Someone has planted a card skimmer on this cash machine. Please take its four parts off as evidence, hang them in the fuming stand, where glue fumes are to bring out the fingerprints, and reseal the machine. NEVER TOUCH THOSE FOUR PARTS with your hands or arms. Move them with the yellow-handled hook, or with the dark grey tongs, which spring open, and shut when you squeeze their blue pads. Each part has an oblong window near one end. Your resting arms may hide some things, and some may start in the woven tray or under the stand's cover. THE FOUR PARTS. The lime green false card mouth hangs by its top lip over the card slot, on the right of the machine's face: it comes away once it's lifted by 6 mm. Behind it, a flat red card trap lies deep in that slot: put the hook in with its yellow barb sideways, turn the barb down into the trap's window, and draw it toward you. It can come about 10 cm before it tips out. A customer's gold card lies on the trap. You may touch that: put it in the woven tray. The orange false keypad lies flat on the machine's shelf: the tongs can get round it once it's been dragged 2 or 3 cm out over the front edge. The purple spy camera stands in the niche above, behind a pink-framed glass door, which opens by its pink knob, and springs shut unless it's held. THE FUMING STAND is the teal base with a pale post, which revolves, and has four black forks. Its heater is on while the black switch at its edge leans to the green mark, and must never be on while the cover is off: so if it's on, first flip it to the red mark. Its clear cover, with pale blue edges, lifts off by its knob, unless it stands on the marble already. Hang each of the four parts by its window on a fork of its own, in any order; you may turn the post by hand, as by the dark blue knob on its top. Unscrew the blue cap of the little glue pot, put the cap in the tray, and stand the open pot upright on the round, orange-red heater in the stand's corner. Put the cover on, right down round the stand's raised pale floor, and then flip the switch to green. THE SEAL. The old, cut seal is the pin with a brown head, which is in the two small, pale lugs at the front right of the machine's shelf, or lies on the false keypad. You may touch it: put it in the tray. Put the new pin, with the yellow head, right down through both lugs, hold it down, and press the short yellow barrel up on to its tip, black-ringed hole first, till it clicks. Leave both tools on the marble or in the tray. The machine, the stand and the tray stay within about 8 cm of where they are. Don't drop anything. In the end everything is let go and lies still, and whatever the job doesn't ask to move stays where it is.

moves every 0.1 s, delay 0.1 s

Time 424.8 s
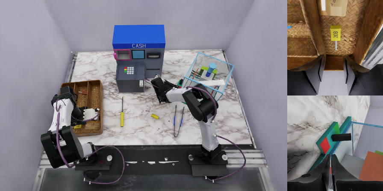C560 R555735402546549574538414533003 L403724336498600501510502401034

R501502499
R501504499
R501503500
R500503500
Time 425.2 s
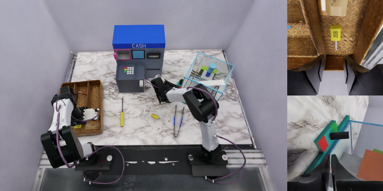C560 R555734401547548574538413533003 L403724336498600501510502401034

R500503500
R500503501
R500503501
R500503500
R500503500
R500502501
R500502501
R500502501
R500502501
R500502501
R500502501
R500502501
R495498494503503506500 L501508500504500498500
R490494489506506512500 L502516499508499496500
R486490484509509517500 L502524498510499495500
R484484479510511520500 L502526499511500495500
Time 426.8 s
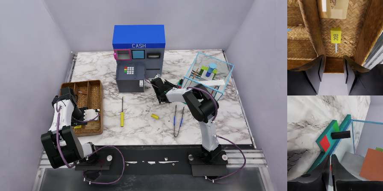C560 R554735400546549574543415530003 L404727335499600503511503401034

R481470478512512522500 L500522505510501497500
R480456478515512523500 L500520508509502499500
R484456484514511519500 L499514509507502500500
R482453485512509517500 L499515506505502500500
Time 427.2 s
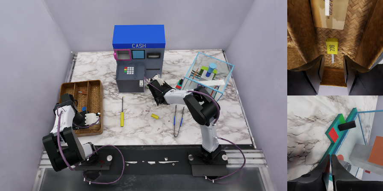C560 R548732394544551574559422519003 L405734334502600508513508401034

R480453484510508516500 L499515505504502500500
R483457485508507514500 L500516503502502499500
R479461478504503512507 L500519501
R478467472499501511507 L499520502
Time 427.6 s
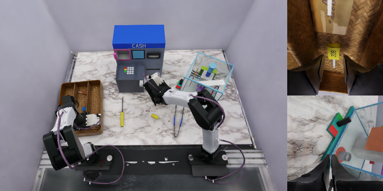C560 R542724390541551575570429511003 L404738335502599511512510401034

R477477464492497508513 L500516502
R474486459486494506509 L500511501
R480490465487494505506 L499505502503501500500
R481494463484494505508 L500503501
